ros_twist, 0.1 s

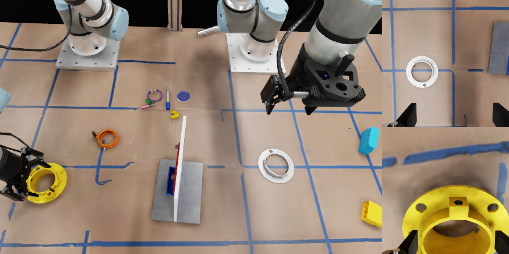R 613 -402 35, 4 34 -94, -99 12 0, 88. L 549 264 354, 7 0 -100, 0 -100 0, 88. Camera 850 11 814, -49 6 -87, 2 100 6

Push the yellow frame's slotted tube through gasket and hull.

right_twist: {linear: {x: 0.000, y: 0.000, z: 0.000}, angular: {x: 0.04, y: 0.01, z: -0.01}}
right_gripper: {position: 0.083}
left_twist: {linear: {x: 0.000, y: 0.000, z: 0.000}, angular: {x: 0.00, y: 0.00, z: 0.00}}
left_gripper: {position: 0.088}
